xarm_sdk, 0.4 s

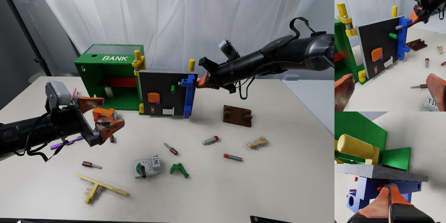R 412 -125 196, 45 62 -64, 8 -74 -67, 0. L 277 145 194, 63 -73 -26, -76 -65 -2, 99. Camera -14 -12 481, 72 0 -70, 0 -100 0
right.set_servo_cartesian([411.5, -124.6, 196.2, -133.8, -22.6, -16.0])
right.set_gripper_position(0)
left.set_servo_cartesian([277.4, 144.7, 194.4, -175.9, -74.6, -53.2])
left.set_gripper_position(847)

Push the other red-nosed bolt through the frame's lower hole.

right.set_servo_cartesian([396.5, -159.3, 212.7, -134.1, -22.8, -15.8])
left.set_servo_cartesian([277.3, 144.6, 194.6, -175.8, -74.7, -53.4])
left.set_gripper_position(850)
